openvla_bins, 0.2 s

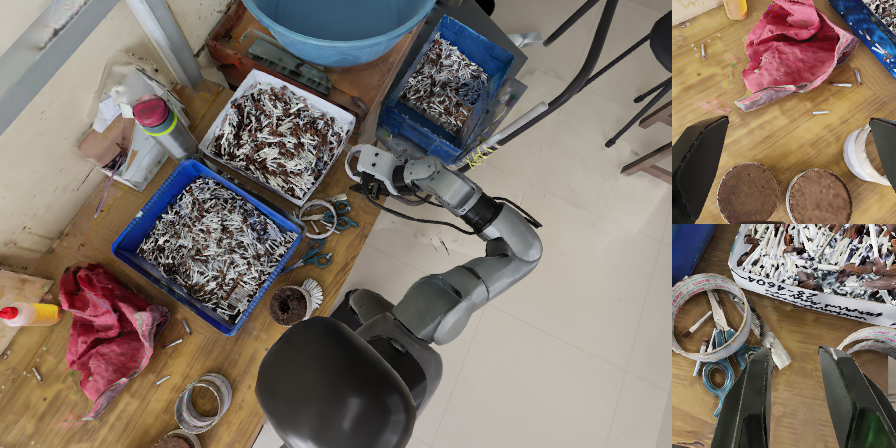R 41 -88 750, -74 -2 68, 28 -92 28, 25. L -362 365 508, -32 -54 78, 90 -43 8, 82. Camera 794, 1 -26 -97

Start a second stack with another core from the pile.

134 124 131 129 129 131 82 128 128 128 128 128 128 255
